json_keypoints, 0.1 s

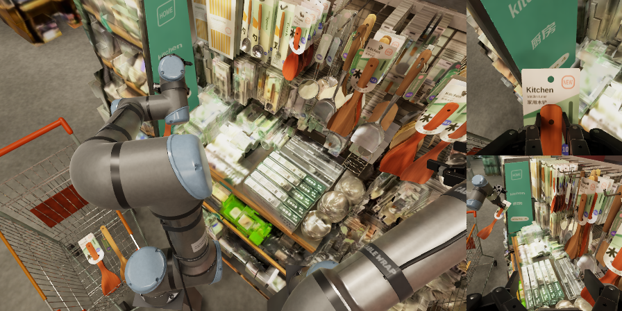R 219 -415 1416, 69 49 -53, 57 -82 -1, 88. L 652 306 1124, 50 26 -83, 12 -96 -24, 30. Camera -125 8 1884, 55 3 -84, 7 -100 1
{"right": {"points": [136.2, -473.3, 1479.8, 188.7, -370.7, 1416.4, 250.2, -459.0, 1415.8]}, "left": {"points": [591.6, 274.8, 1222.7, 654.5, 282.4, 1117.8, 648.6, 330.3, 1129.5]}}

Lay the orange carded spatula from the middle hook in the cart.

{"right": {"points": [136.4, -473.5, 1479.8, 188.8, -370.9, 1416.5, 250.4, -459.2, 1415.8]}, "left": {"points": [570.8, 384.0, 1176.6, 616.8, 409.8, 1068.3, 612.4, 428.8, 1072.8]}}
